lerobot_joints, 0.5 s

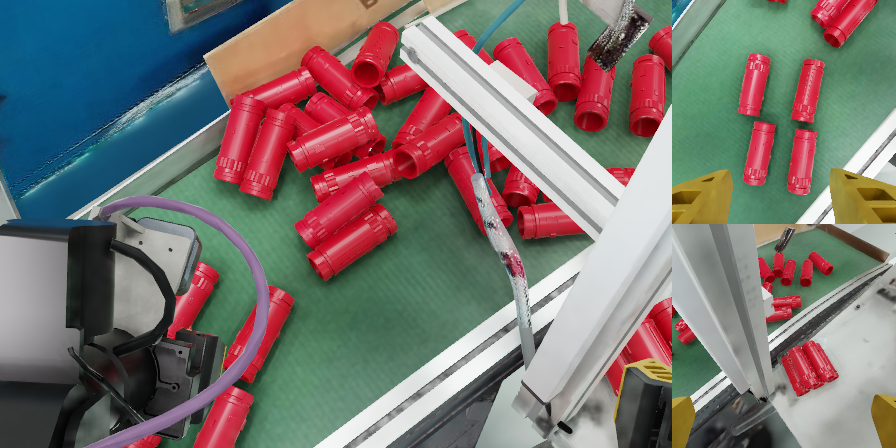R joints -19 51 65 -49 -16 -10, 267 -212 311, 84 -1 -54, -2 -100 -1, 93. L joints -1 74 59 -42 6 9, 330 145 176, 56 -11 -82, -20 -98 0, 49. Camera 76 4 777, 52 3 -85, 5 -100 0
{"right_j1.pos": -19.2, "right_j2.pos": 50.6, "right_j3.pos": 64.8, "right_j4.pos": -48.6, "right_j5.pos": -15.7, "right_j6.pos": -9.6, "right_grip.pos": 100, "left_j1.pos": -0.8, "left_j2.pos": 73.5, "left_j3.pos": 59.4, "left_j4.pos": -41.7, "left_j5.pos": 6.0, "left_j6.pos": 9.0, "left_grip.pos": 53}

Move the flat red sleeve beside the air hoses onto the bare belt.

{"right_j1.pos": -19.2, "right_j2.pos": 50.6, "right_j3.pos": 64.8, "right_j4.pos": -48.6, "right_j5.pos": -15.7, "right_j6.pos": -9.6, "right_grip.pos": 100, "left_j1.pos": -1.3, "left_j2.pos": 71.0, "left_j3.pos": 59.4, "left_j4.pos": -43.5, "left_j5.pos": 5.0, "left_j6.pos": 7.2, "left_grip.pos": 53}
